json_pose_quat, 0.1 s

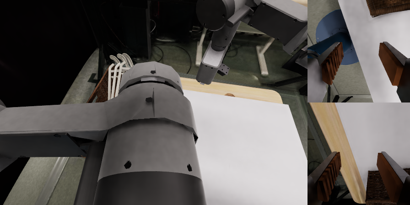R 643 -180 187, 15 -8 -99, -87 46 -17, 36. L 332 27 189, -15 9 -99, 87 -46 -17, 37. Base. Camera 299 -1 586, 52 1 -86, -1 -100 -1
{"right": {"position": [0.643, -0.180, 0.187], "rotation": [0.041, -0.513, 0.854, -0.073], "gripper": 0.036}, "left": {"position": [0.332, 0.027, 0.189], "rotation": [0.076, -0.854, -0.513, 0.041], "gripper": 0.037}, "base": [0.000, 0.000, 0.000]}

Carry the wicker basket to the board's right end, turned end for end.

{"right": {"rotation": [0.042, -0.514, 0.854, -0.073]}, "left": {"gripper": 0.036}, "base": [0.006, 0.007, 0.020]}
